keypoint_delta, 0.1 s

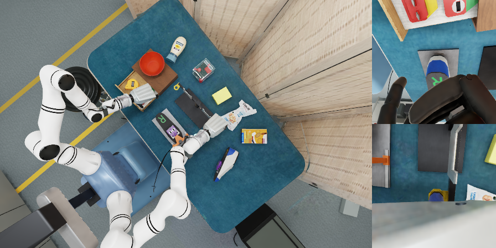R 135 1067 32, -13 99 8, 70 3 72, 36, tips -31 76 136, -35 127 135, -30 80 72, -46 83 66, -64 89 60. L -204 1082 159, 21 87 -45, 84 7 54, 82, tips 36 54 139, 38 149 136, 32 81 71, 49 85 65, 65 90 57. Camera 1235, -1 100 4, 100 1 0

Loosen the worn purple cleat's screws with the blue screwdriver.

R502500499494500494506500505t500500500i500500500m500500500 L500500500505500503495500497t500501500i500499500r500500500
